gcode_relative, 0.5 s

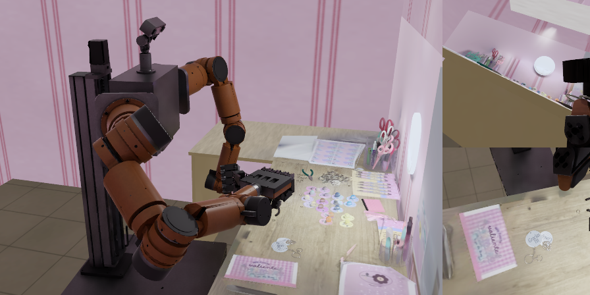R 487 -206 126, -15 20 -97, -88 -47 4, 51, tips -96 -73 150, -104 -125 153, -80 -143 151, -37 -90 44, -19 -109 35. L 433 121 31, 99 -13 0, -5 -37 93, 0, tips -100 86 135, -85 95 132, -44 81 109, -37 91 42, -18 109 34. Base. Camera 581 -1640 856, -15 93 -34, 99 16 0

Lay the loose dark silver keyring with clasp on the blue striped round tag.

T1 G91 G1 X-2.9 Y11.4 Z8.1 A2.8 B-1.5 C1.4 S49.6
T2 G91 G1 X-0.9 Y0.1 Z27.0 A0.3 B0.6 C-2.7 S0.0
